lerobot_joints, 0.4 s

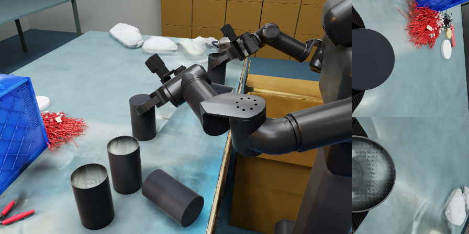R joints 2 -54 -23 -111 -94 57 -51, 491 -525 99, 70 -31 -64, -41 -91 0, 92. L joints -82 22 -79 -79 106 32 51, 666 -8 119, 74 -20 -64, -26 -97 0, 94. Camera 294 863 663, 23 -82 -53, -96 -27 -1
{"right_j1.pos": 1.6, "right_j2.pos": -53.6, "right_j3.pos": -23.0, "right_j4.pos": -111.4, "right_j5.pos": -94.0, "right_j6.pos": 56.7, "right_j7.pos": -51.3, "right_grip.pos": 98, "left_j1.pos": -81.7, "left_j2.pos": 21.6, "left_j3.pos": -79.3, "left_j4.pos": -78.8, "left_j5.pos": 106.3, "left_j6.pos": 32.4, "left_j7.pos": 50.5, "left_grip.pos": 100}

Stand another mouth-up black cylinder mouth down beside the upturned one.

{"right_j1.pos": 1.4, "right_j2.pos": -53.9, "right_j3.pos": -23.2, "right_j4.pos": -111.4, "right_j5.pos": -94.4, "right_j6.pos": 56.7, "right_j7.pos": -51.6, "right_grip.pos": 80, "left_j1.pos": -81.9, "left_j2.pos": 23.9, "left_j3.pos": -77.9, "left_j4.pos": -84.4, "left_j5.pos": 109.3, "left_j6.pos": 33.2, "left_j7.pos": 54.9, "left_grip.pos": 100}
